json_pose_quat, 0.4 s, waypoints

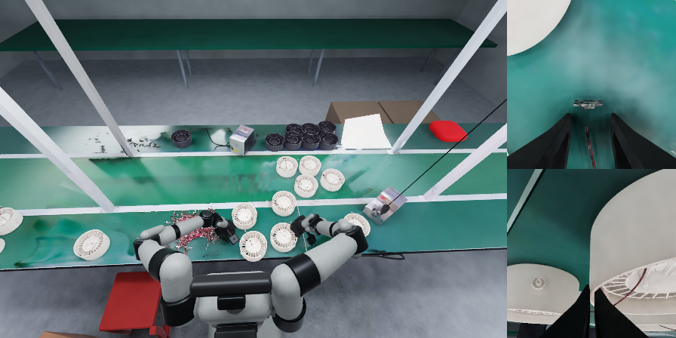R 386 -279 69, 38 32 -87, -67 74 -3, 3. L 353 69 14, -20 -14 -97, -59 81 1, 33. Camera -103 -40 1174, 63 -3 -78, -3 -100 1
{"right": {"position": [0.386, -0.279, 0.069], "rotation": [0.244, -0.353, 0.900, 0.081], "gripper": 0.003}, "left": {"position": [0.353, 0.069, 0.014], "rotation": [0.118, 0.308, -0.943, 0.035], "gripper": 0.033}}

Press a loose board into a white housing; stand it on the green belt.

{"right": {"gripper": 0.000}, "left": {"position": [0.351, 0.066, 0.015], "rotation": [0.122, 0.305, -0.944, 0.039], "gripper": 0.034}}
